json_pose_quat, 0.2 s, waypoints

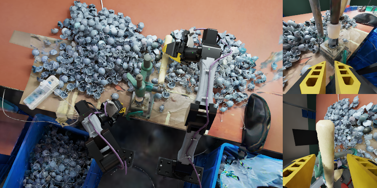R 444 8 257, 9 89 -45, 18 -46 -87, 70. L 209 160 83, 68 -62 -38, -67 -74 1, 15. Camera -111 -4 1378, 30 7 -95, 24 -97 0
{"right": {"position": [0.444, 0.008, 0.257], "rotation": [0.517, -0.850, -0.055, -0.083], "gripper": 0.070}, "left": {"position": [0.209, 0.160, 0.083], "rotation": [0.204, 0.776, -0.299, 0.517], "gripper": 0.015}}

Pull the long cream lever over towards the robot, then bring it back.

{"right": {"position": [0.441, 0.022, 0.264], "rotation": [0.528, -0.842, -0.061, -0.092]}, "left": {"position": [0.210, 0.160, 0.083], "rotation": [0.204, 0.777, -0.298, 0.515], "gripper": 0.014}}
